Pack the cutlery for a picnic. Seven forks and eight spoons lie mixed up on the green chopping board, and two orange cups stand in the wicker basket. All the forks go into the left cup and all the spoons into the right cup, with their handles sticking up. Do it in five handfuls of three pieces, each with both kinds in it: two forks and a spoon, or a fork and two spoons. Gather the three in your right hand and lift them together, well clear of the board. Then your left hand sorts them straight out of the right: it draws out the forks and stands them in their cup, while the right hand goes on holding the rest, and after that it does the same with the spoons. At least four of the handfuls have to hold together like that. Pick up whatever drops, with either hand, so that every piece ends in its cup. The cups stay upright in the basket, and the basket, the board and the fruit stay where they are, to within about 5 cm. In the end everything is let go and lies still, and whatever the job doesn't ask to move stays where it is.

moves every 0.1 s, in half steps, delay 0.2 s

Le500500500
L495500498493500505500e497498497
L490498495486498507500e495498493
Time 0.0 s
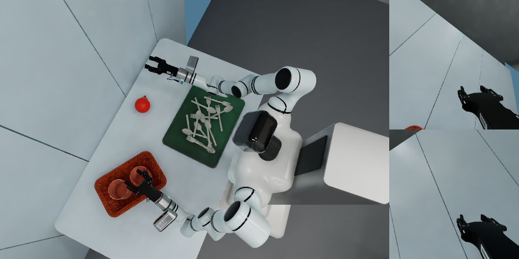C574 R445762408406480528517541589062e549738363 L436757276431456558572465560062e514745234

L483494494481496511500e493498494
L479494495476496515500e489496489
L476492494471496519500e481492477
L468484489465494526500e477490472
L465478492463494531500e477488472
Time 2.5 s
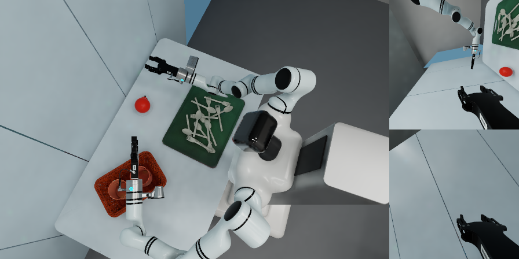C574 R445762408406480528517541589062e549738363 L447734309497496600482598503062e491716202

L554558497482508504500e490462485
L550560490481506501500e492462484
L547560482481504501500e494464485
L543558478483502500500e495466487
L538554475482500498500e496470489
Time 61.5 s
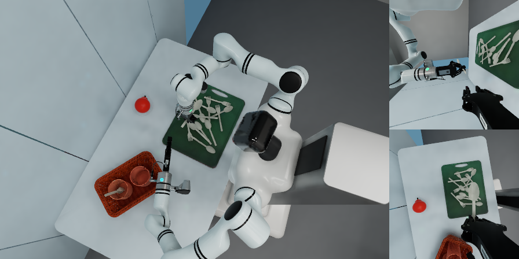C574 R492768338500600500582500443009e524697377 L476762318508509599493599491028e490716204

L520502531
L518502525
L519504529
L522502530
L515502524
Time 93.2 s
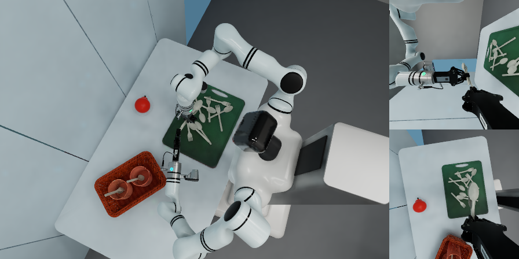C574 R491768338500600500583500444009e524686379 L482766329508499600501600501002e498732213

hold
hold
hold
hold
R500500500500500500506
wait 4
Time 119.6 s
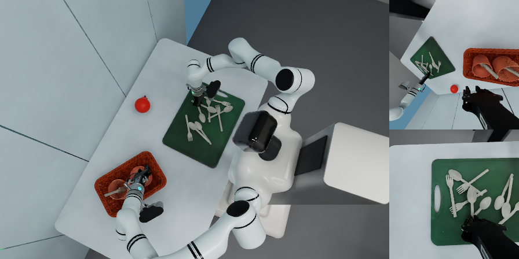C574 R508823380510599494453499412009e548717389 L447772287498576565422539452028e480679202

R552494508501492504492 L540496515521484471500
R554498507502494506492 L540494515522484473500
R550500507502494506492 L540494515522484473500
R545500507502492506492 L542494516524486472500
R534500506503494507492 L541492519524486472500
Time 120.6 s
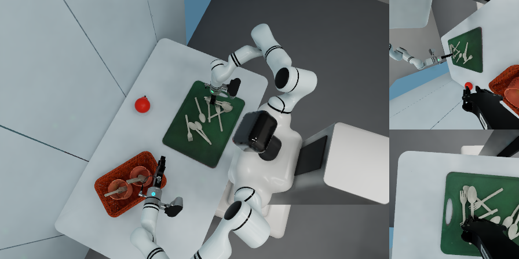C574 R526821382501600499464500407009e569713400 L466768296507543590464585462028e490698192

R504500500 L518494508510494488500
R506500500501496502492 L516494509509494490500
R503498501 L514496508507496491500
R503498501 L510498505507496491500
L507500502504496494500
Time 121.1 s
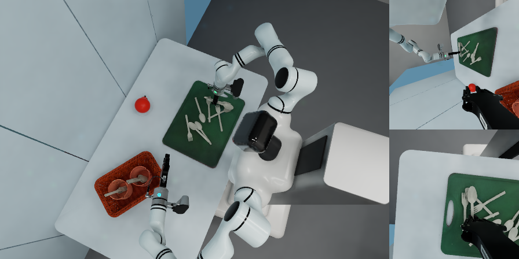C574 R528821382499600500466500406009e572712401 L471766298506535594475591468028e494704191

R500500500501498502492 L507498502504496494500
R502500499 L508496505506496493500
R504500499501498502492 L508498505504498494500
L505498502
hold
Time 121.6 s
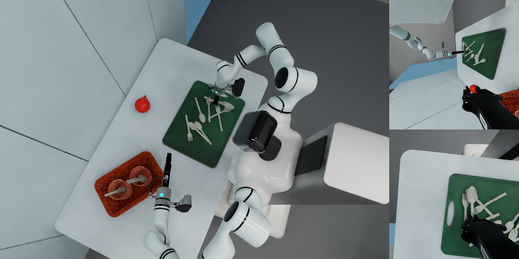C574 R529821382498600501467500405009e573712401 L473766299505530595481594471028e496706190

hold
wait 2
R503502503499500498492
R509504507498500494492
R514510514496500491492
R517516517498502488492
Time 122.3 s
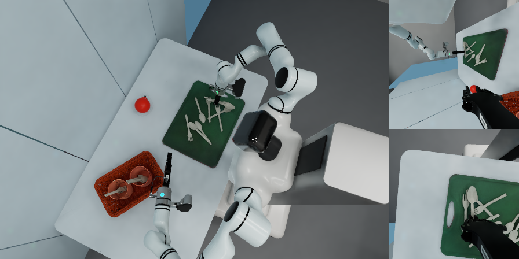C574 R530822382500600500468500405009e573712401 L473766299505530595481594471028e496706190

R513518512499502492492
R508518504
R504514499
R502510499
R500506500499500498514
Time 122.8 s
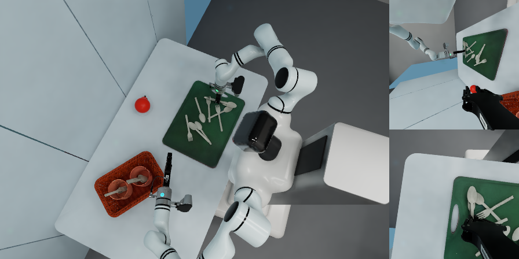C574 R533825385505600499468500405009e571713400 L473766299505530595481594471028e496706190

R502504499499500498508
R499502498500500500505
hold
hold
hold
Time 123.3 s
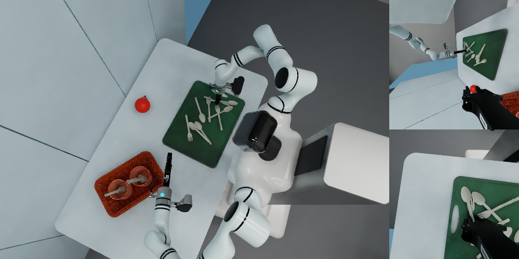C574 R533826385506600499467500405017e571714400 L473766299505530595481594471028e496706190

R496502500
R491504504501500502500
R485504506
R487502505501500504500
R490506502502500510500
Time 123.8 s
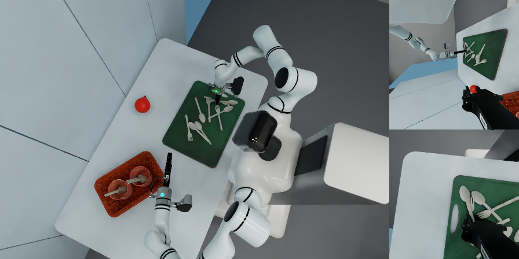C574 R532827385505600499468500405017e571714399 L473766299505530595481594471028e496706190

R494510502504500516500
R503508503504500509483
R505502502503500501483
R499500503500500500492
R498500501500500500492
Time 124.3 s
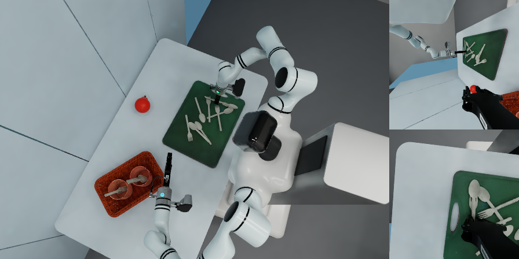C574 R531828385498600501467500406009e574715399 L473766299505530595481594471028e496706190

R498500501500500500492
hold
hold
hold
hold
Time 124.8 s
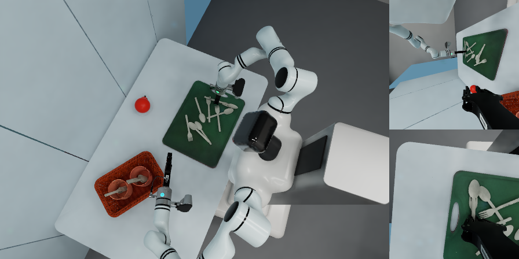C574 R531828385498600501468500405009e574715400 L473766299505530595481594471028e496706190

R500492500
R500482500
R495472498501496502492
R493466492503492501492
R487474482502482499492
R479482472502472499492
R479492467502468499492
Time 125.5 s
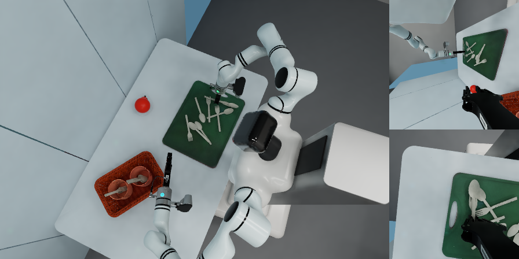C574 R529823383498600501474501403009e573712400 L473766299505530595481594471028e496706190

R482498468501466497492
R489500481499480498492
R490498485500480500492
R493500488502470499492
R492500484502466499492
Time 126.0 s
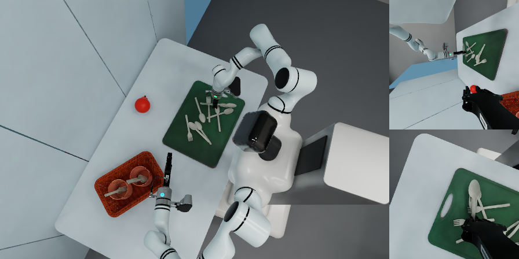C574 R526822378499600502499502400009e566712400 L473766299505530595481594471028e496706190

R490498485502468499492
R493498488502478499492
R493500488502478499492
R495500487501472497492
R492498490499478498492
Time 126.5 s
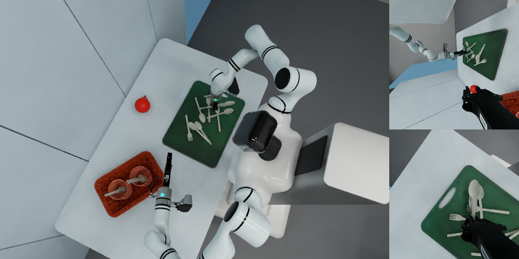C574 R525822375500600504525504403009e562712399 L473766299505530595481594471028e496706190

R494500496500486500492
R499500498501448497492
R501500497500404496492
R493498503499396498492
R493498505501398497492
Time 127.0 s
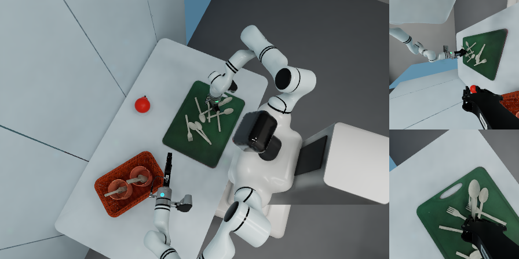C574 R524822373501600503567502426009e558710398 L473766299505530595481594471028e496706190

R493496505501396497492
R492496501499396498492e494494500
R493498503500444500492e506504500
R504502500500492500492
R506502500
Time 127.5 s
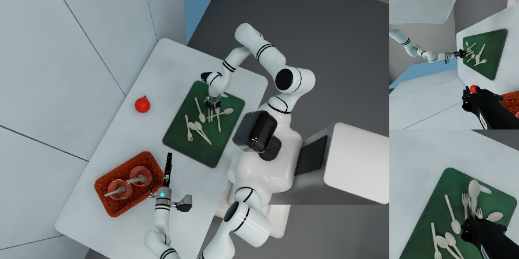C574 R522821373499600504600501503009e553706398 L473766299505530595481594471028e496706190

R504500500
hold
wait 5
R495504498496500500492
R492506495491500499492
R483510496483500500492
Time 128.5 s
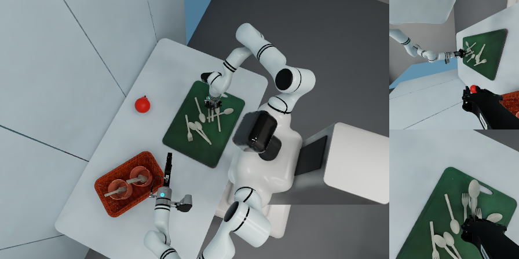C574 R523822373500600502600500503009e554707399 L473766299505530595481594471028e496706190

R481514494478500500492e519518499
R486510503489506500492e516520498
R502514499493506498492
R498516494493500498492
R496512500
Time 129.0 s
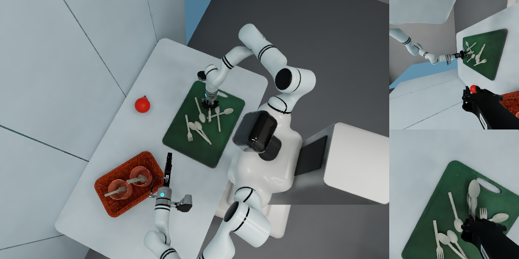C574 R520825372500599490600500504009e556709398 L473766299505530595481594471028e496706190

R497508497
R499508496
R499506496498500501514
R499502498498500501509
R499500498500502500505
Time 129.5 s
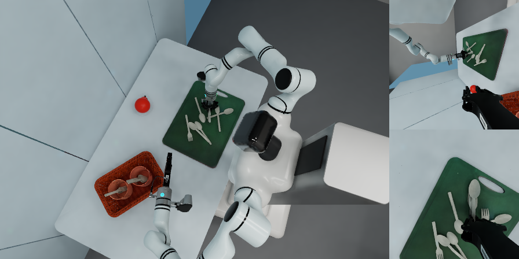C574 R520827372500599489600500504011e556711398 L473766299505530595481594471028e496706190

hold
hold
hold
R500504504506500500500
R500506511511500500500
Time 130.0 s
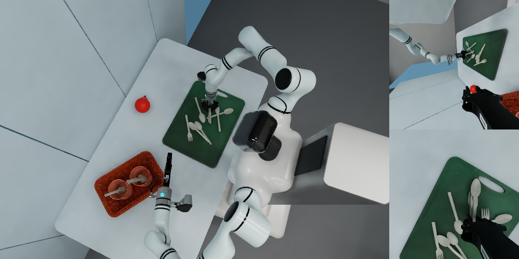C574 R520827372500599489600500503017e556711397 L473766299505530595481594471028e496706190

R500504504508498499500
R499504503515498501500
R499508503524498502500
R498504494513496501483e493518486
R495500491503496501483e504514494
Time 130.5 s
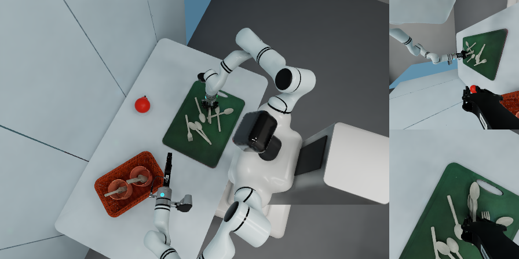C574 R520828375500600503600500502017e554712396 L473766299505530595481594471028e496706190

R504502500500500500492
R504502499499500498492
R500500500500502500492
hold
hold
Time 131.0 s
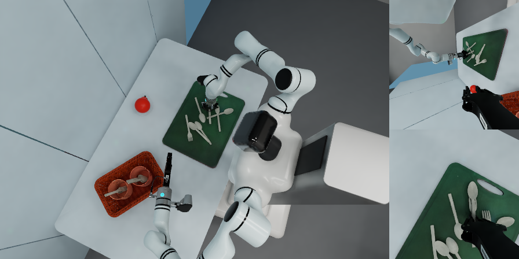C574 R519828374500600504600500503009e554714395 L473766299505530595481594471028e496706190

hold
hold
R500492500
R500482500
R497462497
R492446495500504500492
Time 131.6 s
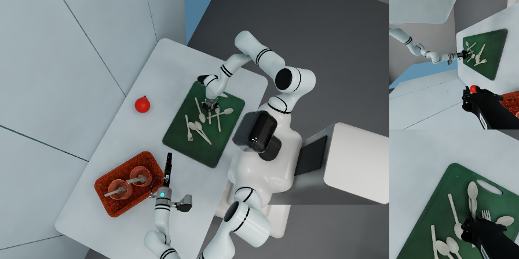C574 R520827373500600504600500503009e553712395 L473766299505530595481594471028e496706190

R482440485500508500492
R476438477500512500492
R476448475501510502492
R476452475501512502492 L500500504502500499500
R474448469500516500492 L501500508504500499500
